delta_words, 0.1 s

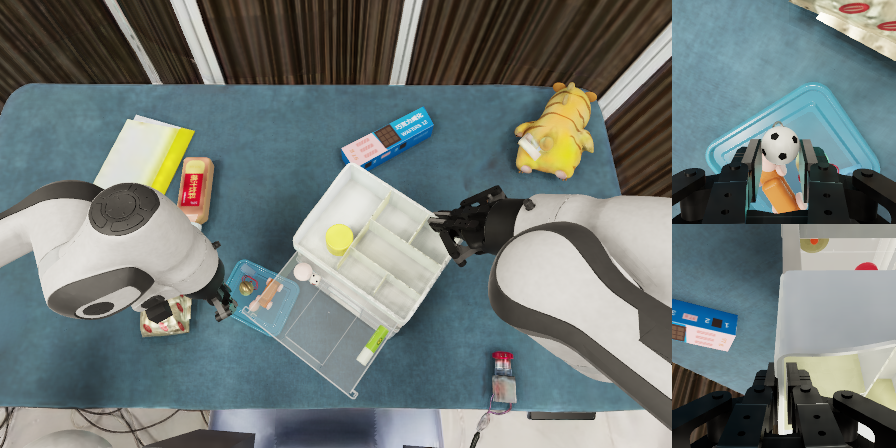R 153 603 229, -51 77 37, -59 0 -81, 5. L -198 754 146, 11 99 -10, -49 14 86, 23. Camera 845, -1 94 35, 100 1 0

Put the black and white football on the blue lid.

R right 4 down 1 away 2 cw 1 close 5 L left 8 down 10 away 15 tipaway 3 cw 2 tipleft 2 close 23
